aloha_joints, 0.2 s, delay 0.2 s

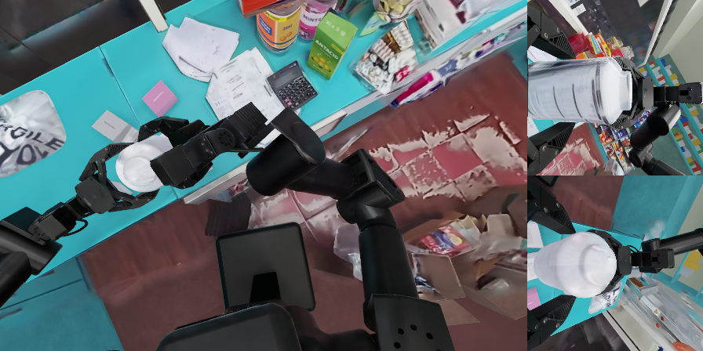R joints -52 -18 44 -122 3 44 70, 389 155 246, 2 83 -56, 85 29 45, 98. L joints 70 93 38 -111 43 -45 -17, 401 171 215, 42 -90 -5, -82 -35 -46, 101. Camera 248 -69 769, 14 -1 -99, -16 -99 -1
[1.213, 1.617, 0.671, -1.942, 0.749, -0.781, -0.296, 0.98, -0.910, -0.313, 0.771, -2.123, 0.045, 0.776, 1.229, 0.95]

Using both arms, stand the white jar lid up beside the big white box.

[1.172, 1.476, 0.724, -2.124, 1.032, -0.481, -0.486, 0.71, -1.110, -0.228, 0.787, -1.887, -0.134, 0.942, 1.371, 0.68]
